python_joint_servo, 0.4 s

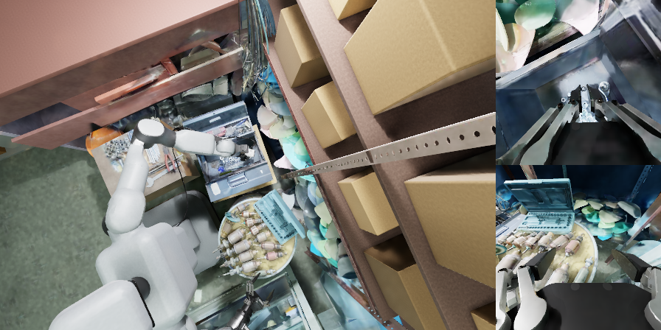R joints -115 79 72 134 20 -30 -40, 300 -323 133, 79 22 -58, 25 -97 -3, 100. L joints 17 -36 50 -81 -67 31 0, 517 276 -113, 37 -20 -91, -49 -87 -1, 11. Camera 427 138 1230, 3 7 -100, 90 -44 0
right.servo_j([-2.008, 1.372, 1.264, 2.346, 0.351, -0.527, -0.701])
right.gripper.move(0.100)
left.servo_j([0.305, -0.626, 0.876, -1.407, -1.161, 0.545, -0.001])
left.gripper.move(0.011)

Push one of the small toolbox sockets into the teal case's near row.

left.servo_j([0.249, -0.586, 0.918, -1.461, -1.206, 0.558, -0.016])
left.gripper.move(0.003)
